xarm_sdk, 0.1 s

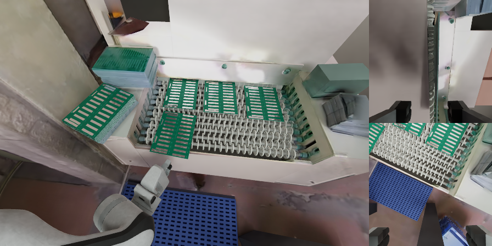R 331 -471 354, 0 0 -100, 3 -100 0, 78. L 507 -52 -8, 66 -75 -1, 2 0 100, 37. Camera 327 -62 569, 50 -16 -85, -32 -95 -1
right.set_servo_cartesian([331.1, -471.4, 353.7, 180.0, 0.2, 1.6])
right.set_gripper_position(849)
left.set_servo_cartesian([507.1, -51.9, -7.6, 90.4, 0.8, 41.5])
left.set_gripper_position(404)

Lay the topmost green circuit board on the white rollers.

left.set_servo_cartesian([484.5, -25.9, -1.8, 90.2, -0.2, 41.4])
left.set_gripper_position(398)
